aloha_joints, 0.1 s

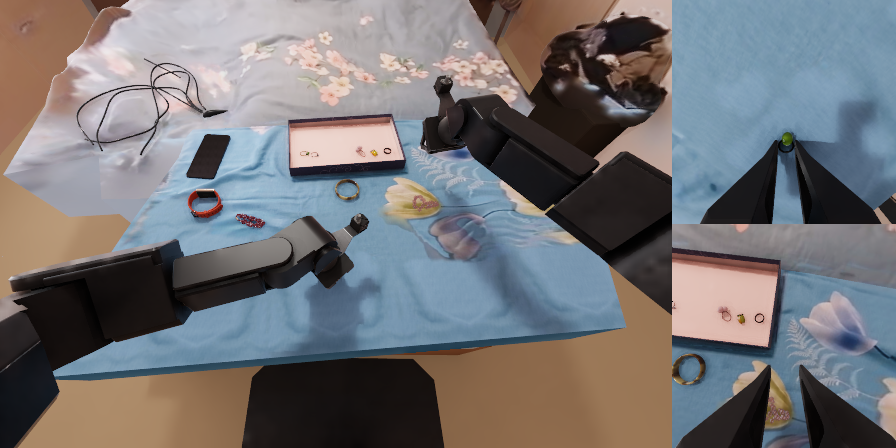R joints -47 28 55 -74 -52 -21 57, 703 -189 108, 52 12 -85, 23 -97 0, 32. L joints 33 -26 -77 102 40 23 -73, 433 36 13, 15 -17 -97, -76 -65 0, 19. Torso joints 69. Base. Camera 217 26 550, 51 0 -86, 1 -100 0
[0.583, -0.446, -1.350, 1.785, 0.692, 0.405, -1.268, 0.19, -0.821, 0.491, 0.959, -1.300, -0.902, -0.371, 1.001, 0.32, 0.069, 0.000, 0.000, 0.000]

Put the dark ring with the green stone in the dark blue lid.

[0.581, -0.444, -1.351, 1.781, 0.694, 0.405, -1.266, 0.02, -0.821, 0.491, 0.959, -1.300, -0.902, -0.371, 1.001, 0.33, 0.069, 0.000, 0.000, 0.000]
